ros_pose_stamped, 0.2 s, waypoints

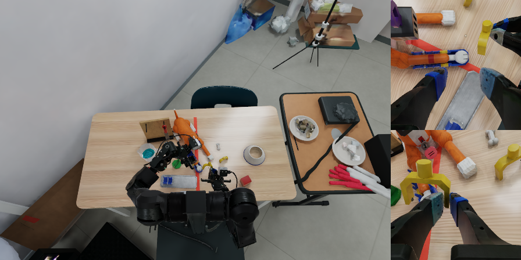R 251 -82 77, 87 23 -44, 5 -92 -39, 6. L 288 12 159, 11 -52 -85, -89 -43 15, 35. Camera -122 -6 1276, 46 1 -89, -2 -100 -1
right_pose: {position: {x: 0.2514, y: -0.0821, z: 0.0767}, orientation: {x: -0.845, y: 0.080, z: -0.495, w: 0.184}}
right_gripper: {position: 0.0059}
left_pose: {position: {x: 0.2879, y: 0.0115, z: 0.1592}, orientation: {x: 0.826, y: -0.491, z: 0.187, w: 0.204}}
left_gripper: {position: 0.0350}

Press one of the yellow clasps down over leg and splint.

right_pose: {position: {x: 0.2617, y: -0.0647, z: 0.0795}, orientation: {x: -0.815, y: 0.015, z: -0.544, w: 0.199}}
right_gripper: {position: 0.0000}
left_pose: {position: {x: 0.2880, y: 0.0113, z: 0.1592}, orientation: {x: 0.826, y: -0.491, z: 0.187, w: 0.204}}
left_gripper: {position: 0.0339}
